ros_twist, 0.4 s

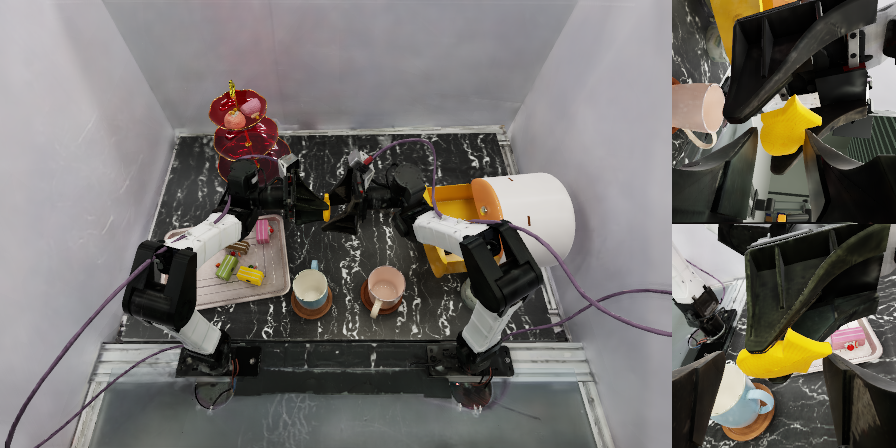R 288 38 232, -8 100 5, 96 10 -27, 79. L 293 43 239, 8 -99 -8, 3 -8 100, 35. Camera -168 -4 953, 51 2 -86, 0 -100 -2

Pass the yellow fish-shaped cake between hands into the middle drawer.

right_twist: {linear: {x: 0.001, y: -0.001, z: -0.001}, angular: {x: 0.00, y: 0.00, z: 0.00}}
right_gripper: {position: 0.079}
left_twist: {linear: {x: 0.000, y: 0.000, z: 0.000}, angular: {x: 0.00, y: 0.00, z: 0.00}}
left_gripper: {position: 0.000}
